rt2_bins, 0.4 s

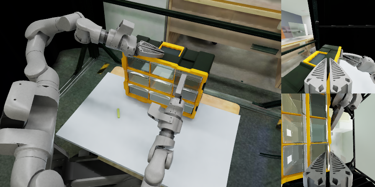R 549 147 285, 45 84 30, -15 -26 95, 12. L 473 271 326, 93 -18 -32, -19 -98 1, 9. Camera 283 -462 897, 9 66 -74, 99 -14 0

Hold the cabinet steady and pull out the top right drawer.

0 121 117 129 128 128 128 255 128 128 128 128 128 128 234
